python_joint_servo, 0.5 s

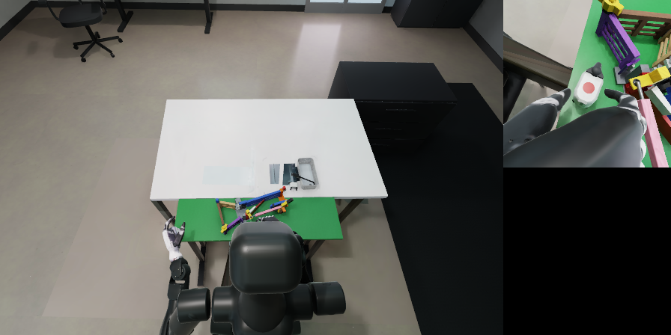R joints -11 2 13 -34 -63 18 67, 341 -14 68, 0 67 -75, 97 18 16, 42, tips 2 85 168, 2 144 186, -10 96 122, -27 101 119, -48 106 117. L joints 13 25 3 -25 -37 -5 28, 360 342 168, 77 -49 41, 55 83 -3, 50, tips -5 92 166, -4 159 173, 7 110 114, 24 113 115, 42 111 114. Camera -88 40 1249, 56 -3 -83, -4 -100 1
right.servo_j([-0.187, 0.037, 0.230, -0.598, -1.100, 0.316, 1.161])
right.gripper.move(0.042)
right.move_thumb(0.002, 0.085, 0.168)
right.move_index(0.002, 0.144, 0.186)
right.move_middle(-0.010, 0.096, 0.122)
right.move_ring(-0.027, 0.101, 0.119)
right.move_little(-0.048, 0.106, 0.117)
left.servo_j([0.231, 0.440, 0.046, -0.437, -0.645, -0.082, 0.489])
left.gripper.move(0.050)
left.move_thumb(-0.005, 0.092, 0.166)
left.move_index(-0.004, 0.159, 0.173)
left.move_middle(0.007, 0.110, 0.114)
left.move_ring(0.024, 0.113, 0.115)
left.move_little(0.042, 0.111, 0.114)

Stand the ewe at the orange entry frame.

right.servo_j([-0.162, 0.056, 0.223, -0.562, -1.106, 0.271, 1.125])
right.gripper.move(0.048)
right.move_index(0.002, 0.143, 0.186)
left.gripper.move(0.057)
